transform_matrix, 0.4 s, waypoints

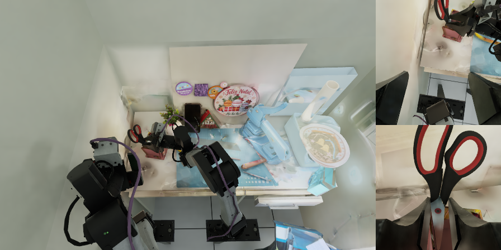R 345 192 129, 18 98 -3, 98 -18 4, 25. L 141 205 352, 82 12 -56, 15 -99 0, 87. Camera -84 -14 985, 51 2 -86, -1 -100 -2
right matrix: -0.033 0.984 0.177 0.345 0.032 -0.176 0.984 0.192 0.999 0.038 -0.026 0.129; gripper: 0.025
left matrix: 0.556 0.150 0.818 0.141 0.082 -0.989 0.125 0.205 0.827 -0.002 -0.562 0.352; gripper: 0.087

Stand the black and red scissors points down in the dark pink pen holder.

right matrix: -0.039 0.977 0.212 0.345 0.047 -0.210 0.977 0.186 0.998 0.048 -0.038 0.106; gripper: 0.000
left matrix: 0.556 0.149 0.818 0.141 0.082 -0.989 0.124 0.205 0.827 -0.002 -0.562 0.352
